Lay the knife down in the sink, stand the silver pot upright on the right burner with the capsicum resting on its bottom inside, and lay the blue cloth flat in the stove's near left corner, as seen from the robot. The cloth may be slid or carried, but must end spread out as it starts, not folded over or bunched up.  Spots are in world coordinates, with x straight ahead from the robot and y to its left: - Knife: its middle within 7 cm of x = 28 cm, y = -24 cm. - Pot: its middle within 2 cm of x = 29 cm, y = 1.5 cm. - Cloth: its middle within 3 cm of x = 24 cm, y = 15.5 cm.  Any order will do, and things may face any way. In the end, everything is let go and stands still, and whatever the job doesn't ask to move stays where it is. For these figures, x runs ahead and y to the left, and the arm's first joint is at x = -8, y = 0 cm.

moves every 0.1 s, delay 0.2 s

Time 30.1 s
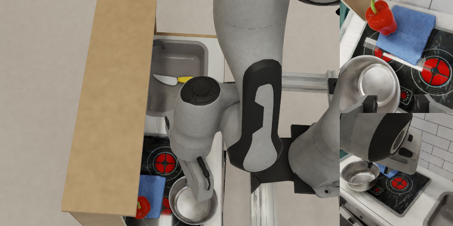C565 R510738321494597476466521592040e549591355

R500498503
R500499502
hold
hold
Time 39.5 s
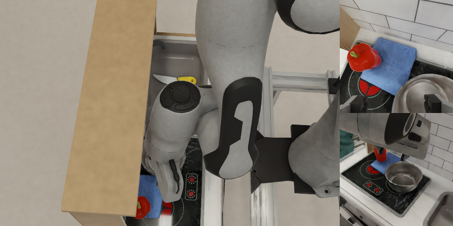C565 R492735318482597485470509595064e544591341

R489489478506497503508
R491490484504498503500
R493491489503499502500
R496492495
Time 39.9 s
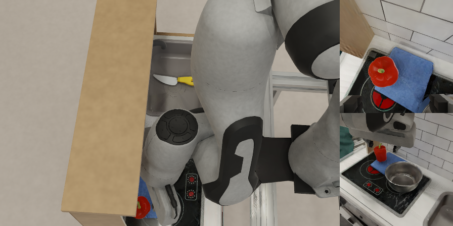C565 R489735309480597488465504594073e543591331

R497492497502500501505
R498493497502500501505
R498494496
R498494495502500501500
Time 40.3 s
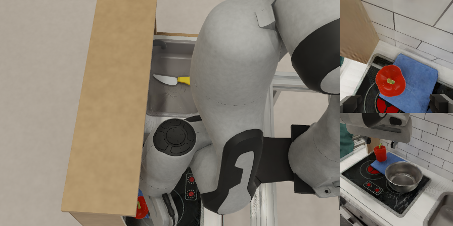C565 R487734307478597489464502593077e543591327

R497494494
R498495496
R499495498
R501496501
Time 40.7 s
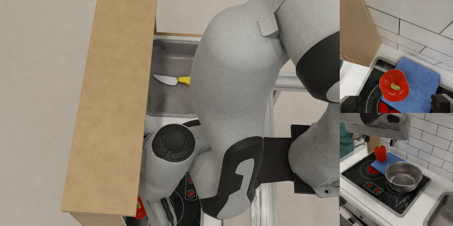C565 R486733304477597490463501593077e544591325

R502497503
R502497504
R502497504
R502497503
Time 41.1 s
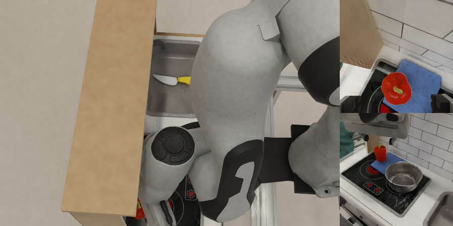C565 R486733304477597490463501593077e544591324

R503497502
R503497501
R503496501
R502496501
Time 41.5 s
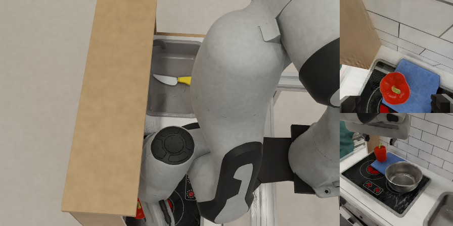C565 R486733304477597490464501593077e544591324

R502496501
R502497501
R503499501
R503500501
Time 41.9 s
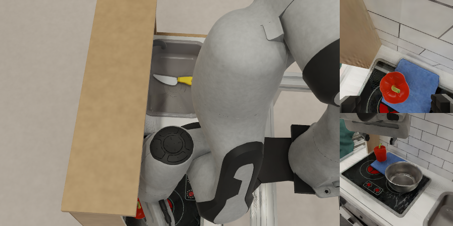C565 R486733304477597491464500593077e545590324

R502501500
hold
hold
hold
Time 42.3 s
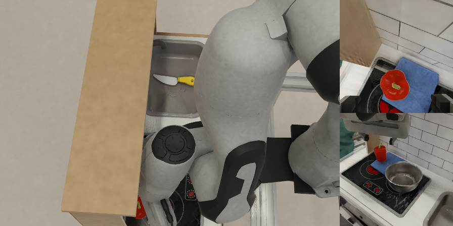C565 R487732305478597491464500593077e545590324

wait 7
R497509498
R495517497
R493525496
R492530496
R490532497
R490531498
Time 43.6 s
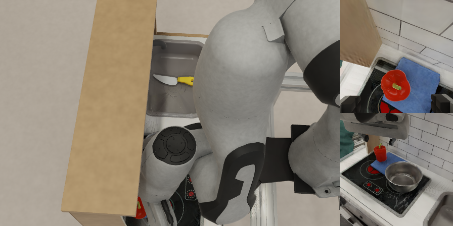C565 R486735304477597490464501593077e542592323

R490527499
R490524499
R491521499
R491520499
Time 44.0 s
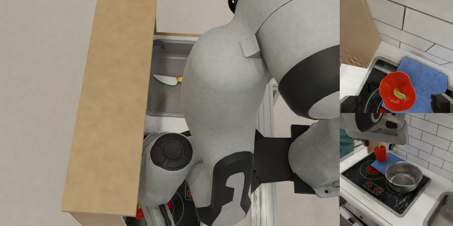C565 R485740303478597490464501593077e538596322

R492520499
R493518499
R494516500501499501495
R494514500501499501495
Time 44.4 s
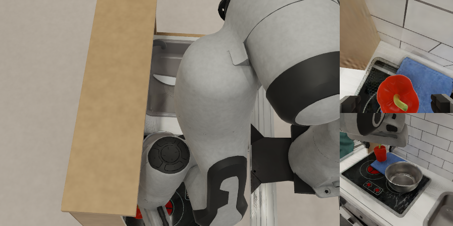C565 R485742303478597490464501593077e536598321

R495512500501500500495
R495511500501500500495
R495510500501500500495
R495510501501500500495
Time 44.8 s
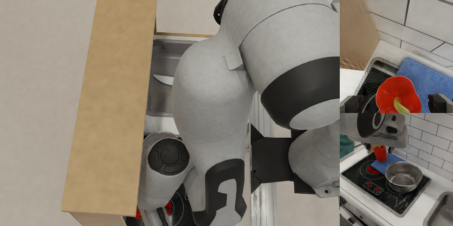C565 R484744303477597491464501593060e534600320

R497508500501500500495
R498505500500500500495
R500502500500500500495
R500499500500500500495
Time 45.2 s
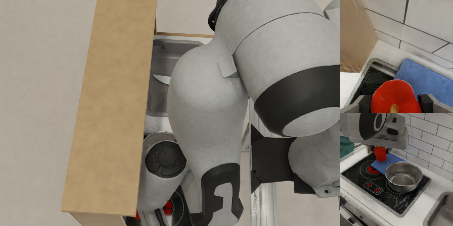C565 R483746303478597491463500593051e533601319

R500497500500500500495
R501497500500500500495
R501497500500500500495
R501497500500500500495
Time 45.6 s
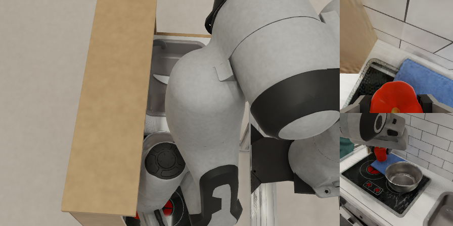C565 R483747303477597491463500593043e532602319

R501497500500500500495
R501497500500500500495
R501497500500500500508
R501497500
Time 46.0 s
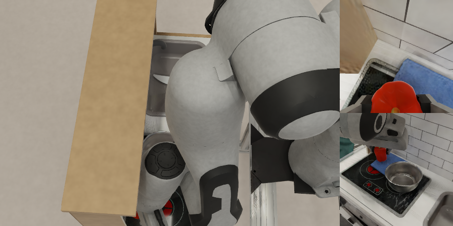C565 R483747303477597491463500593043e532602319

R501497500
R501497500
R501497500
R501497500
R501498500
R502499501
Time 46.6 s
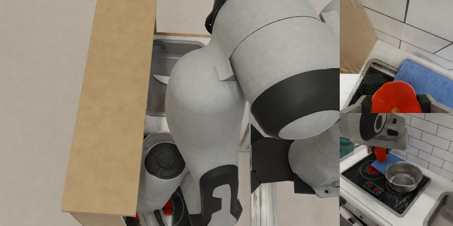C565 R483746303477597491463500593043e532602319

R503499501
R503500501
R502500501
hold
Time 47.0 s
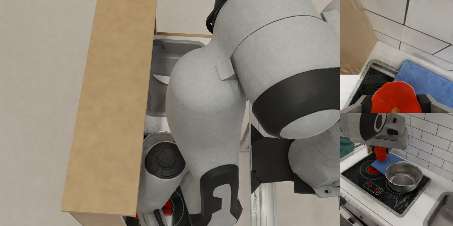C565 R483746303477597491463500593043e533601319

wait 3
R503488501
R506476502
R513459506
R519445510500499500500
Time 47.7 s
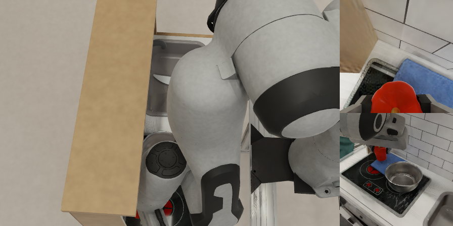C565 R483745303477597491463500593043e535599319

R527447520500497500500
R532454527499494500500
R531468529500493500500
R526482537500493500500
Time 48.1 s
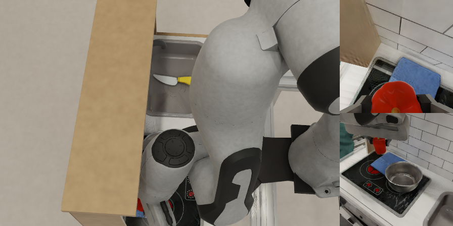C565 R488731306477597491462500593043e546590324

R520493541500492500500
R516499542500492499500
R510504545499492500500
R505507547499493500500
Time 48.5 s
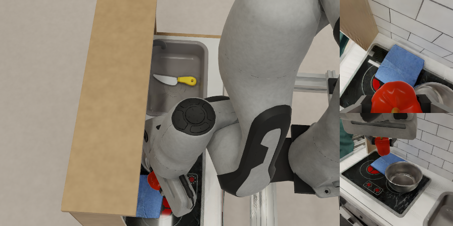C565 R496727318478597490456499590043e555584334

R501509543499493500500
R498519534499494500500
R497528525498494500500
R495528512497495500500
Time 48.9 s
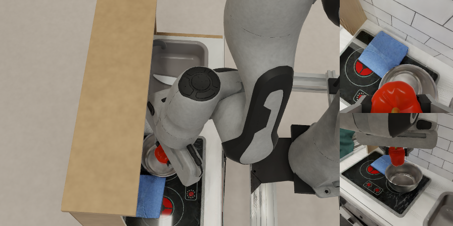C565 R499727333479597491452498588043e555585343

R491533502496496501500
R489535497496497501500
R488535496497498502500
R489534496498499501500
